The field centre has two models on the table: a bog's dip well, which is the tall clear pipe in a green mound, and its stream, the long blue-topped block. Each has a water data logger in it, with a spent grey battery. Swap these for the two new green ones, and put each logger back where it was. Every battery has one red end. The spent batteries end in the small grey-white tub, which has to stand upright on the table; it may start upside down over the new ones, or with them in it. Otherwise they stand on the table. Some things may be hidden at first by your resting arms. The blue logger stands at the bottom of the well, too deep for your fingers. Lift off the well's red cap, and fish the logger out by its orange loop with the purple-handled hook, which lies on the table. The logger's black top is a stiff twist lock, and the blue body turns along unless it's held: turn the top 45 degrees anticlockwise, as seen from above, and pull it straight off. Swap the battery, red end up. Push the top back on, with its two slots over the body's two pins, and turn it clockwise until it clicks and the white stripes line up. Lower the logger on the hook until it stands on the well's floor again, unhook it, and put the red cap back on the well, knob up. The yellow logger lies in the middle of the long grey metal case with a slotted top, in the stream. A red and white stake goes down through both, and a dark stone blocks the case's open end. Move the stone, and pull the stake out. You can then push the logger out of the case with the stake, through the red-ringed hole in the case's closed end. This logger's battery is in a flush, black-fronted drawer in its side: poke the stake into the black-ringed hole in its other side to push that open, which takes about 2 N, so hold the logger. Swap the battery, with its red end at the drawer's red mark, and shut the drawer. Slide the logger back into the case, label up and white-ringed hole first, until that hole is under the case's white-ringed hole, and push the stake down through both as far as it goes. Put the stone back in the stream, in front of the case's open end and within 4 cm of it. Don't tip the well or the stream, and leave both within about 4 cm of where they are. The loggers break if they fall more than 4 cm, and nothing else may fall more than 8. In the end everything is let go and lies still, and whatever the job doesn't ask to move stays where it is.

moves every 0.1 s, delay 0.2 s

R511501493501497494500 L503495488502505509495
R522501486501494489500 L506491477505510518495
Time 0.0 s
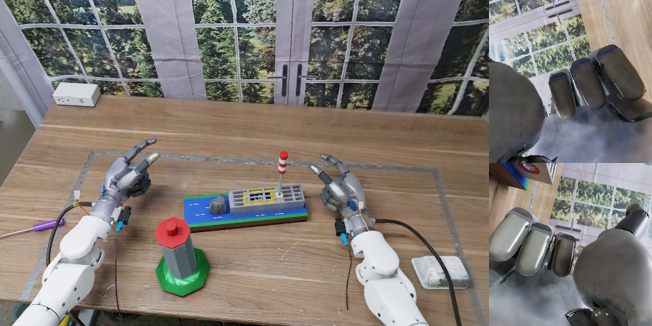C549 R543687405415489551463444426095e579659262 L444677408591483537475549584094e403657269

R540503477502491481500 L508487467507514524492
R548504470502489476500 L510486462507515527494
R556504466503487473500 L511485460507516529491
R557504464503486472500 L510485460507517529494
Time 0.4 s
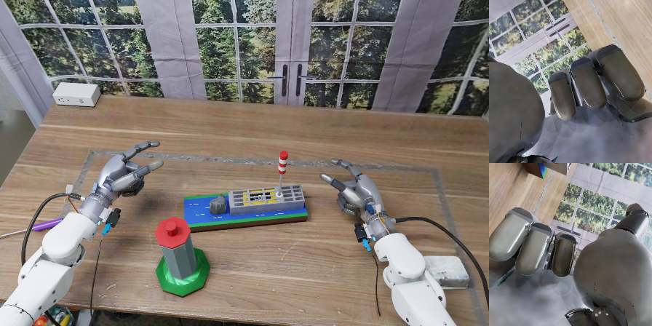C549 R552688398409506541461453421095e588654259 L447674399597506523477536590085e394652266

R561506464503486471500 L510484461508517528491
R561506464503486471500 L510484461508516528494
R561505465503487471500 L511484461507516529492
R560504465502487471500 L511483460507516529494
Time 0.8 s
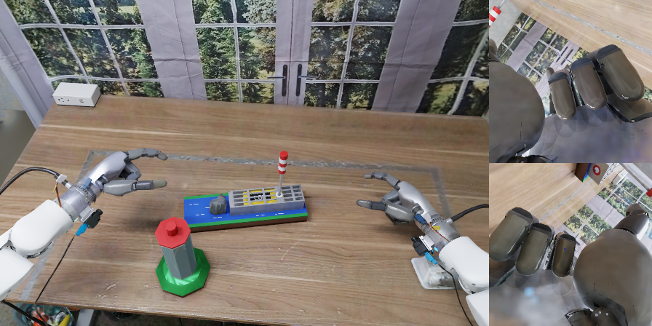C549 R570689385410536525463470412095e602643255 L450668385592539505486519597072e380640261

R559504464502486472500 L511483460508517529492
R559504464503486472500 L512484460508517529494e486453493
R560503466503487472500 L512485460508517529492e492460492
R560501467504487472500 L513483460508516528494
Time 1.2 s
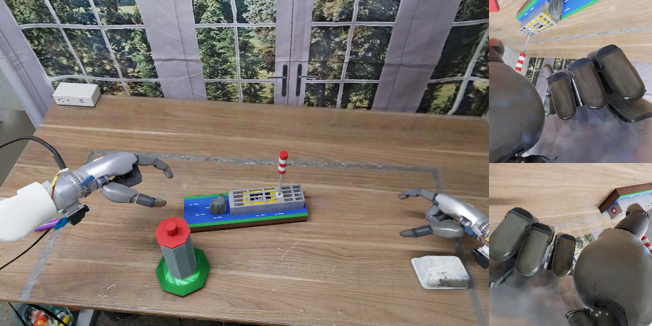C549 R596692367432573508476488404095e611629255 L454662367564576492506504600057e369617259

R556499471504487474495 L511485466506514524493
R550499473503489476495 L511487471505512520500e500501496
R538497481503492482500 L505492485503506511500e501513497
R528498484502493487500e503491498 L505491497502502501500
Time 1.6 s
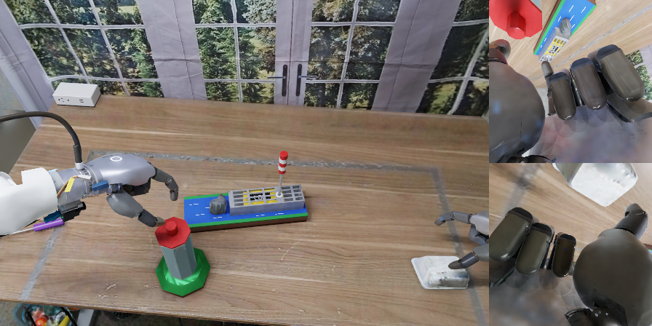C549 R618695352464593500492497400092e614621257 L458657353530595491527501596046e366605256

R513500491501496494500e500499499 L500497502
R504495502 Le501507499
R500496503 Le501506499
R499499501
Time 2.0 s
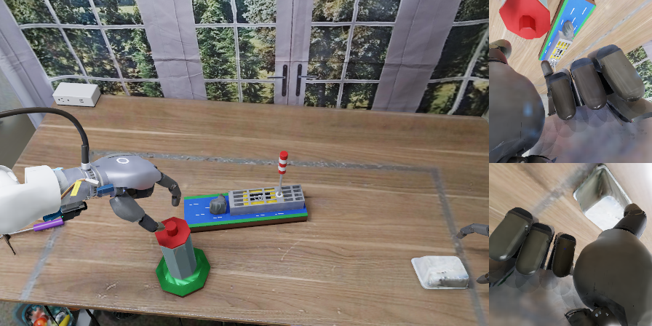C549 R627695347479598499500499400091e615617257 L459655350524597492530500595045e367608256

hold
hold
hold
hold
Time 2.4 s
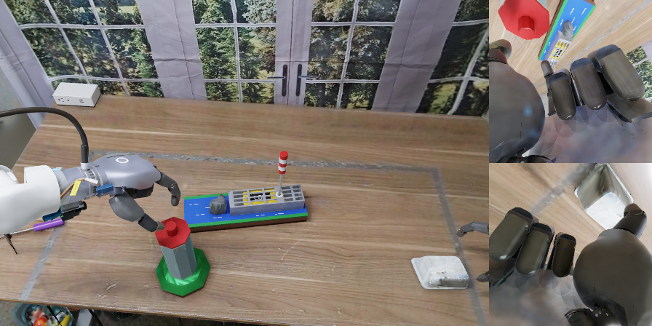C549 R627694347479598500500500400091e615617257 L459655350525597492530500595045e367610256

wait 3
R498512502500501500500 L500510501
R496524503500502499500 L501519501501499500500
R492531502 L502526500e504523497
R491532500 L504527498e506530497
R492530500 L507522498
R494525502 L506518498
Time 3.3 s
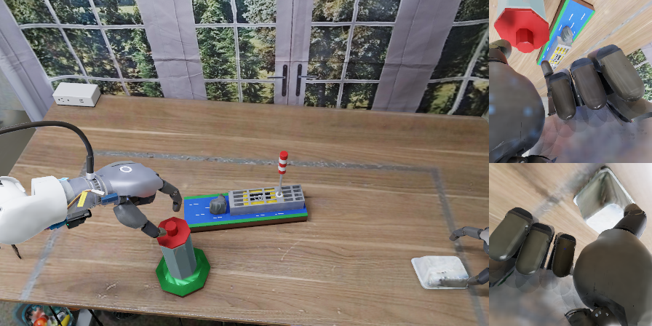C549 R626703348480598501499500400091e614621257 L459662351524597493529499596045e367614255

R497513502500501501460 L503511499500500500460e505517499
R498504502500500501460 L501504500499500500460e504515498
R500499501500500500460 L501499501500500499485
R500500501500500500460 L499500501500499500485
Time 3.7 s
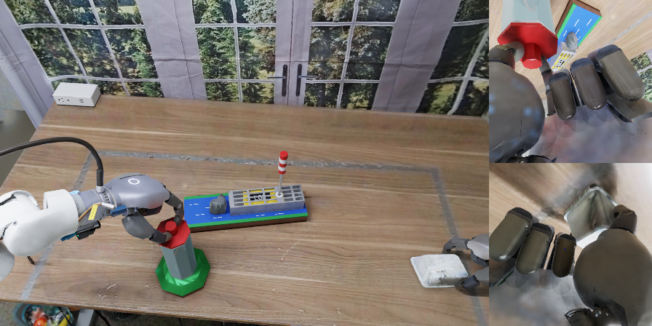C549 R624712348480598500498500400066e612625260 L461668350524597493530500595018e369620254

R500501499499500500460 L499500501500499500485
R500500500499500500460
hold
hold
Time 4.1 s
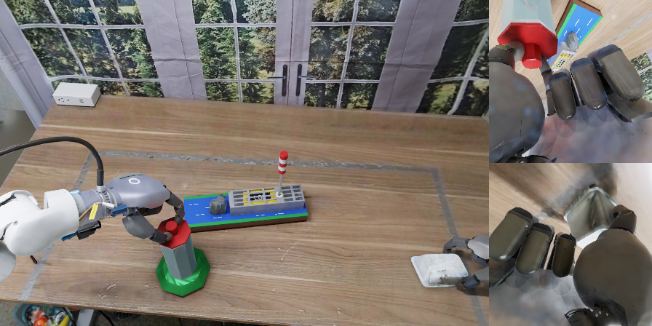C549 R624711348480598500498500400065e612625261 L461668350524597493530500596018e370622254

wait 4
R500488500 L500489500
R500476500 L500478500
R503467499 L505476500e503507503
R503467497 L508480500e504511505
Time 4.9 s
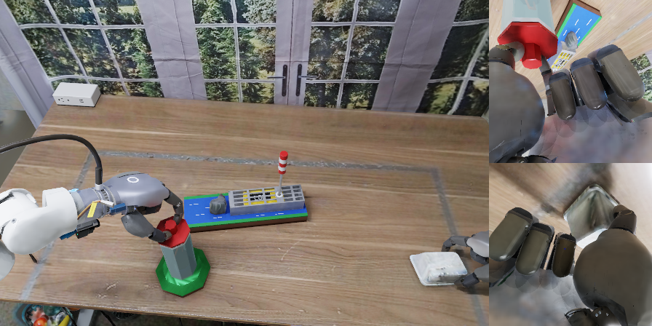C549 R623708349479598500498499400065e612624259 L461666350525597492529500596018e370622255

R502463497500499498490 L523486498
R502458497 L534494495
R505469508501498485490 L550499490
R509486518502498473490e504487472 L561499489
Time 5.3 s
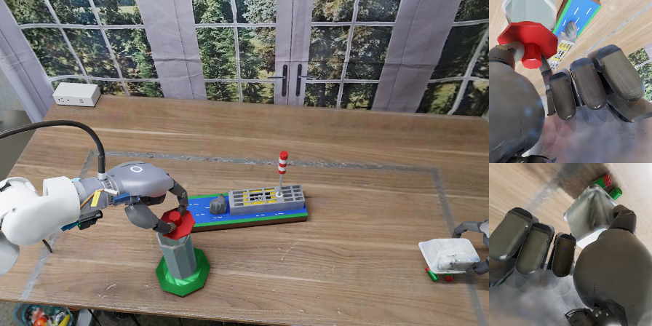C549 R623693349479598501498501400065e616616252 L466660350524597493528500596018e371625258

R504496525503496466490e500506474 L568507487500503499490
R502490532507496468490 L570515486500503498490
R502488536507496468490 L556537486499503498490
R502496531505496468490 L543553486498503499490
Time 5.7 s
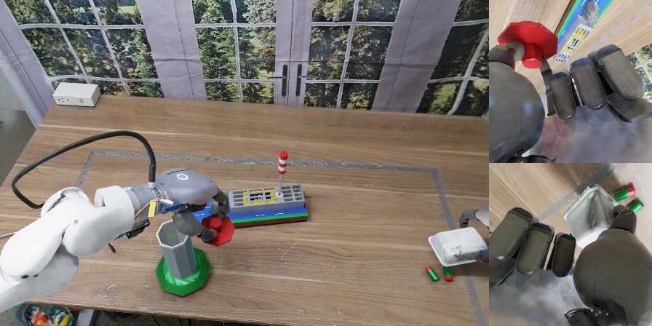C549 R628689356517599502501502400065e617610244 L487663347523597494527499596018e378634269

R502500529504496468490e498508511 L524569490497502500490
R502503527503496468490e498512517 L517572490497502500490
R500502531504497469490 L509568493
R500500532504496468490 L509560493
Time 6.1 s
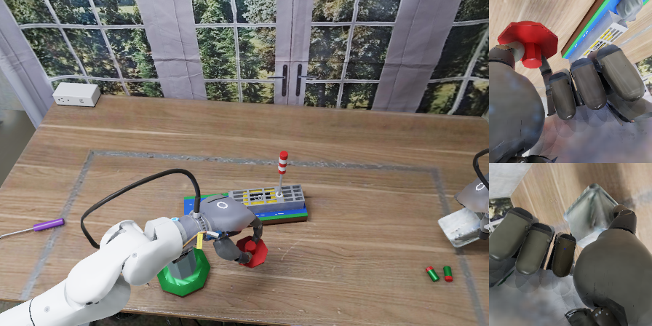C549 R633687368560579509507506400065e617611247 L502682344525597494530498595018e388646271

R502502530504496468490 L507545494
R500504531504496469490e481549524 L504535495
R500505532504497469490e477548526 L502527497
R503505531504498469490 L501524498
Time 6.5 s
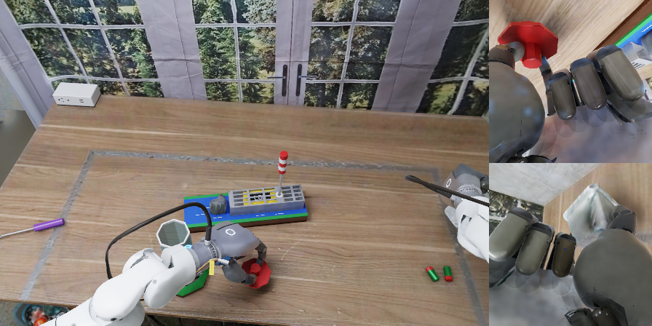C549 R637686380590541516515506401065e614619256 L504703343524597493530500595018e392651267

R504505531504497469490 L501514497500500500525
R505506530503497469490 L501505497500500500525
R504513520502499478490 L502501498500500500518
R503520511501500488490 L501500499
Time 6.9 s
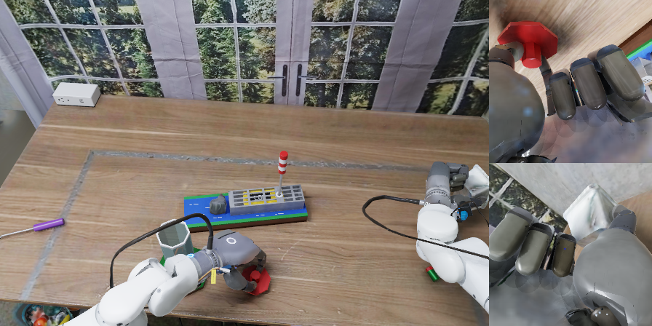C549 R639686393598495521521502402064e604635267 L504710343524597493530500595028e394652266

R502513505500500495490 L501500498
R502505501 L501501498
R501498501
R501498501
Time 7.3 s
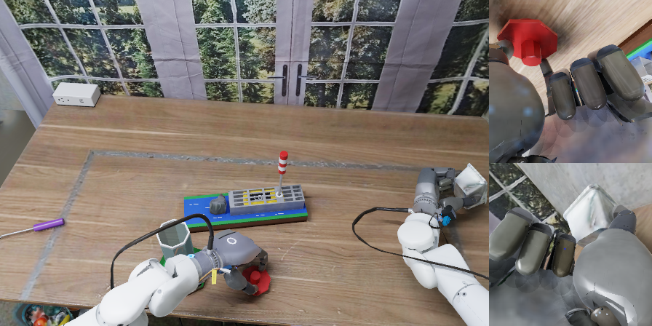C549 R640692397595479522522499402064e596642274 L505710343524597493530499596038e394653266

R501498501
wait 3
R499506499500500500507 L498487501
R496513499 L496474501
R490517498 L492456509500499501500
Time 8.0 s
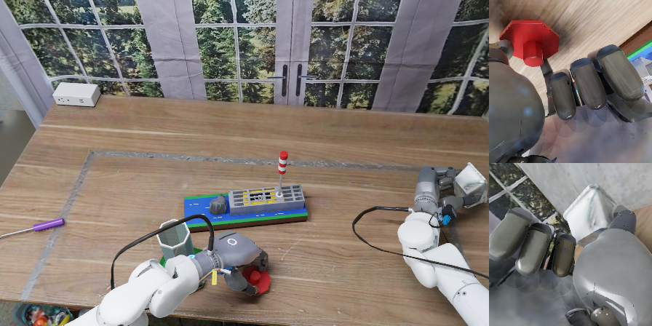C549 R640692397595479522522500402064e596642274 L505710342524597492530500595038e394652266

R486516497 L490445515500497503500
R484511496 L485446534500495505510
R483509495 L482454547500494507510
R481509494500500502500 L476472561500492508511
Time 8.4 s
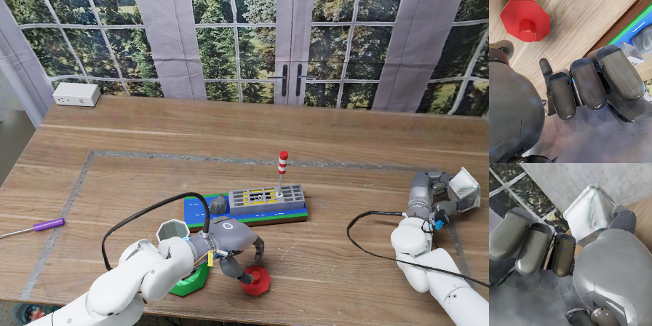C549 R637696397595479521522500402064e593644275 L501695345520597489528505596040e392650270

R480509494 L474485566500493508507
R480511494498500504500 L471494567499493508510
R480513494497499505500 L472494567499493508507
R480515493496499509500 L475500560499493507508
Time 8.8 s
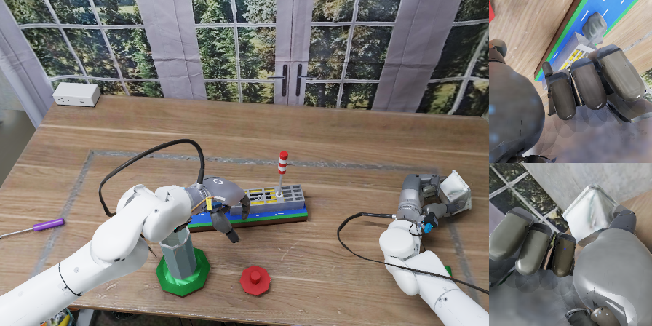C549 R632697396596479521521501402064e592646275 L494688363511599488519509598052e396646282

R482516492496500512500 L477504554499494507506
R485517492495500514500 L484511537498496505506
R487518492494499515500 L490515525499497504500
R492516493494499515500 L496510512
